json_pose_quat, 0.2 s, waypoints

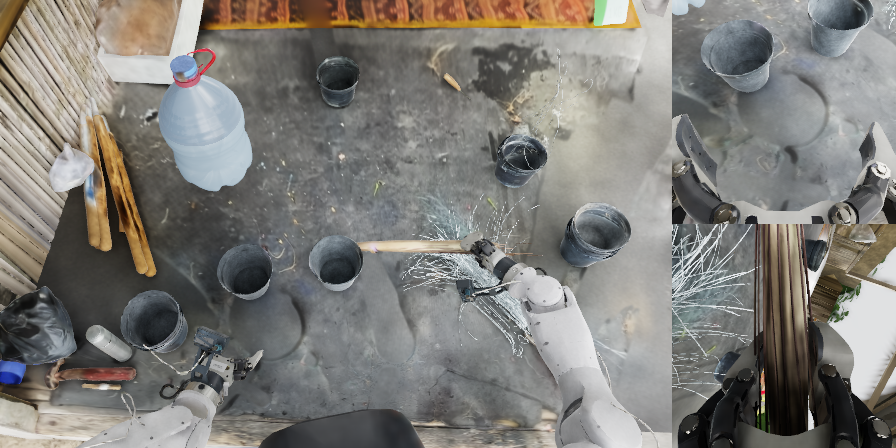R 633 -321 206, 75 54 -38, 19 38 91, 29. L 368 242 227, 86 -28 -42, -31 -95 0, 125. Camera 79 -3 1352, 47 2 -88, 2 -100 -1
{"right": {"position": [0.633, -0.321, 0.206], "rotation": [0.301, 0.306, 0.774, 0.466], "gripper": 0.029}, "left": {"position": [0.368, 0.242, 0.227], "rotation": [0.084, 0.832, -0.133, 0.532], "gripper": 0.125}}

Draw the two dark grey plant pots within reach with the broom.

{"right": {"position": [0.596, -0.308, 0.210], "rotation": [0.303, 0.316, 0.771, 0.462], "gripper": 0.000}, "left": {"gripper": 0.126}}
